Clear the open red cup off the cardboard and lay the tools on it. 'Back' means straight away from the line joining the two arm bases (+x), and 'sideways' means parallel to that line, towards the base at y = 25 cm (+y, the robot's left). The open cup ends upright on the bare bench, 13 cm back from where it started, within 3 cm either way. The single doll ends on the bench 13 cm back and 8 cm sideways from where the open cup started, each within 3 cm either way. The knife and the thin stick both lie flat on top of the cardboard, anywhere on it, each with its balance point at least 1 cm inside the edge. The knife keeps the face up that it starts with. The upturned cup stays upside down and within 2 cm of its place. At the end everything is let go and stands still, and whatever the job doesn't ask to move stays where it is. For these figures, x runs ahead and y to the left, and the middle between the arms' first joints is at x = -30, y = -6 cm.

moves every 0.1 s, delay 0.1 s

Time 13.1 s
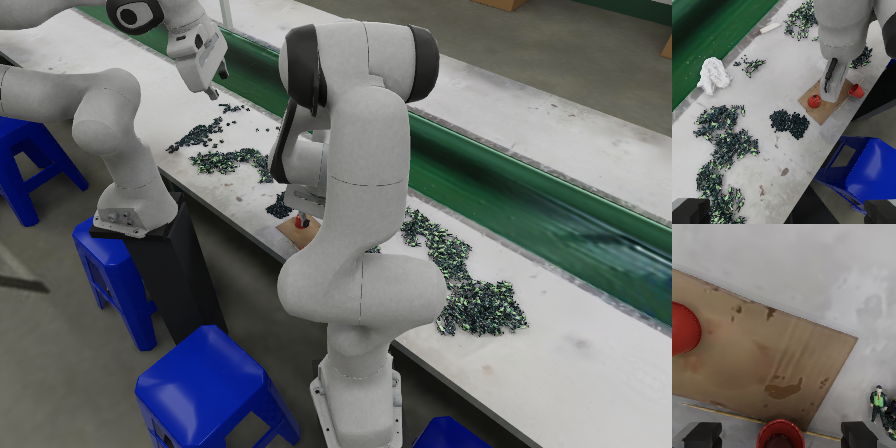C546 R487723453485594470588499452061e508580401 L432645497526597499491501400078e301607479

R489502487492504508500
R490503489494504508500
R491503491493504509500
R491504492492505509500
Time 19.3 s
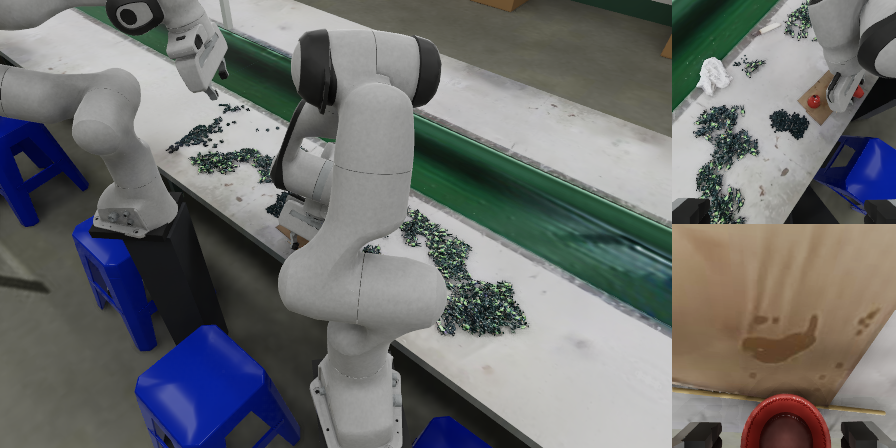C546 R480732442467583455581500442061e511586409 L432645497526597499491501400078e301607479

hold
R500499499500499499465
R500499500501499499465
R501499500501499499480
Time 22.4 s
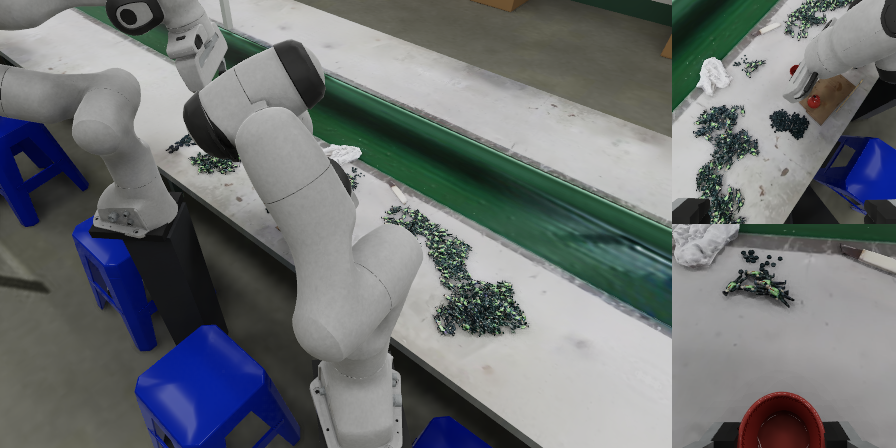C546 R496726485526589538583500444037e469596404 L432645497526597499491501400078e301607479

R499509517509501494490
R499508514508502496490
R499509512507502497490
R499508511506502497490
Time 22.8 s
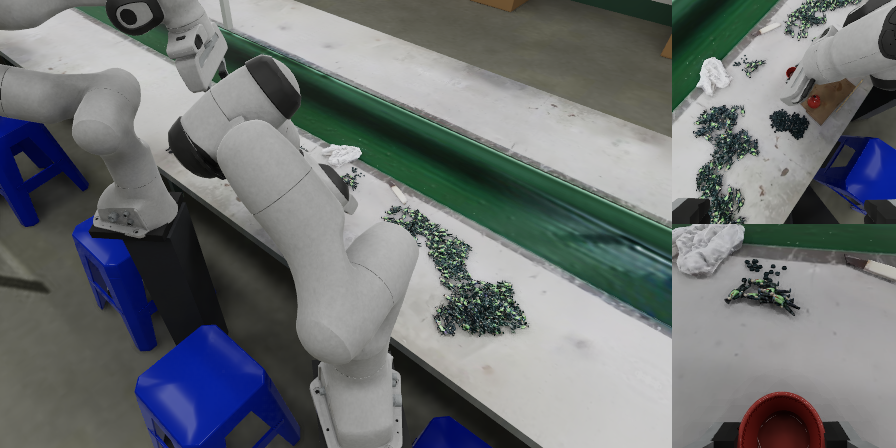C546 R496729488530585544583500444037e461604404 L432645497526597499491501400078e301607479

R499505511505501498490
R498502510504501498490
R498500510504501499490
R497499509504502499490
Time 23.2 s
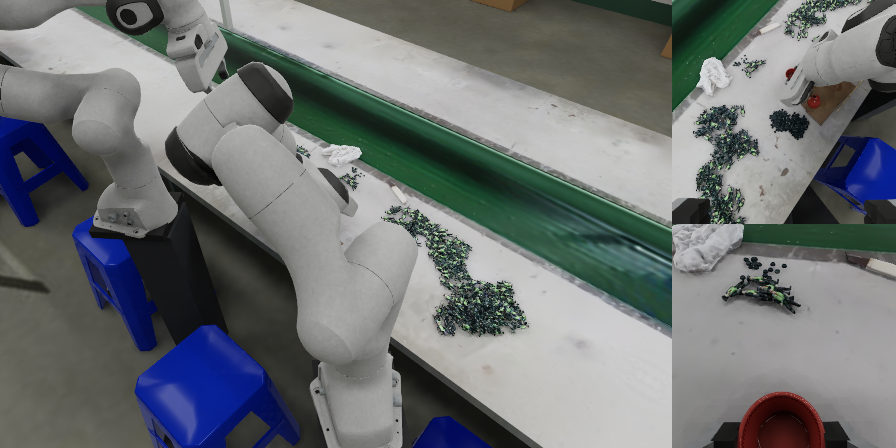C546 R497731488531584545583499444037e458607404 L432645497526597499491501400078e301607479

R497498509504502499490
R497500507503501499490
R498501505
R500502502
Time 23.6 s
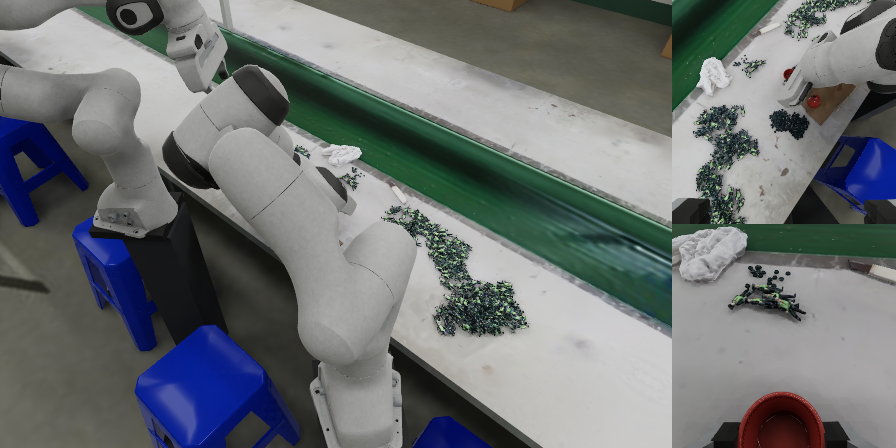C546 R496730490532582547582500443037e457608404 L432645497526597499491501400078e301607479

R502501501
hold
hold
hold
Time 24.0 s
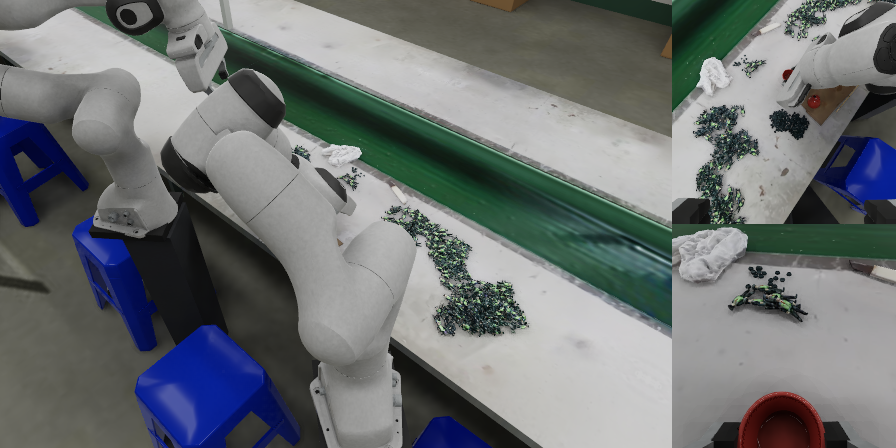C546 R496731490533582547582500443037e456609404 L432645497526597499491501400078e301607479

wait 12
R498499499
R498503498
R499506498
R500507498
R500507499
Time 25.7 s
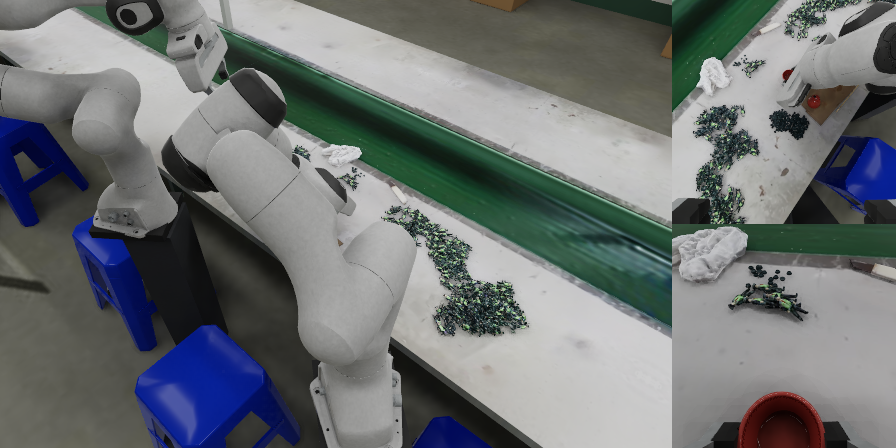C546 R496731490532582547582500443037e456609404 L432645497526597499491501400078e301607479

R501505500500500500525
R501504501500500500525
R501504501500500500519
R501503501
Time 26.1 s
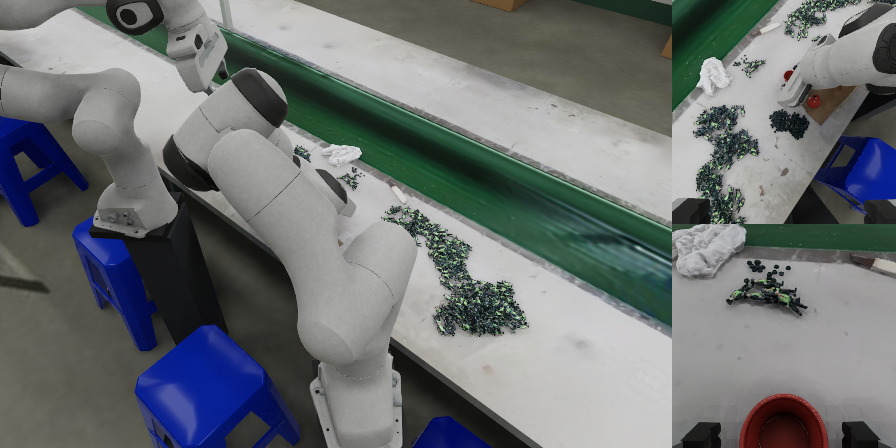C546 R496732490532583547582501443062e456609404 L432645497526597499491501400078e301607479

R500503502
R500502502
R500502502
R500502502
R501492502
R501483501
R506472498496493499500
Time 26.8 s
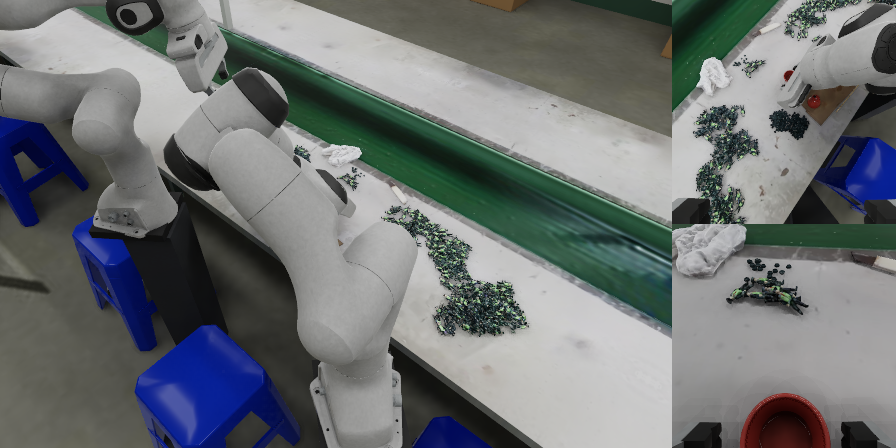C546 R496732490531583547582501443061e457609405 L432645497526597499491501400078e301607479

R509462493492486499500
R519465482488481500500
R528471472485478501500
R535480465484477502500
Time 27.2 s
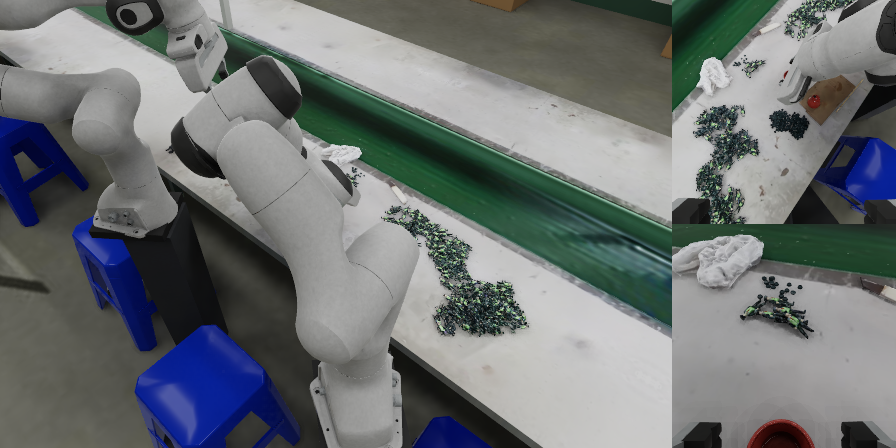C546 R498725491528584546589496454061e464602405 L432645497526597499491501400078e301607479

R535487462484477503500
R532491462484476503500
R530493463485475503500
R530494464485475502468
